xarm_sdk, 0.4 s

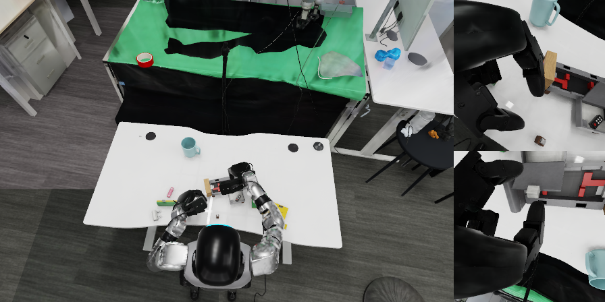R 369 -48 124, -18 8 -98, 79 61 -9, 39, tips -10 61 132, -10 111 130, -48 45 63. L 257 89 107, -6 -62 -78, -100 7 2, 35, tips 5 -67 132, 5 -106 131, -40 -46 63. Camera -133 -16 1255, 51 1 -86, 5 -100 2
right.set_servo_cartesian([369.0, -48.2, 124.3, -174.5, -9.8, 126.9])
right.set_gripper_position(325)
right.move_thumb(-10.3, 61.3, 131.8)
right.move_index(-10.0, 110.5, 130.3)
right.move_middle(-47.7, 45.4, 62.5)
left.set_servo_cartesian([257.3, 89.0, 106.5, 178.2, -38.3, -92.6])
left.set_gripper_position(295)
left.move_thumb(4.8, -66.9, 131.8)
left.move_index(5.3, -106.3, 130.8)
left.move_middle(-40.0, -46.1, 63.0)

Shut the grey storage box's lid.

right.set_servo_cartesian([376.1, -56.8, 121.4, -167.7, -19.2, 112.3])
right.set_gripper_position(298)
right.move_index(-10.2, 111.3, 130.4)
left.set_servo_cartesian([257.4, 89.0, 106.6, 178.1, -38.4, -92.6])
left.set_gripper_position(340)
left.move_thumb(4.9, -67.6, 131.7)
left.move_index(5.3, -105.9, 130.7)
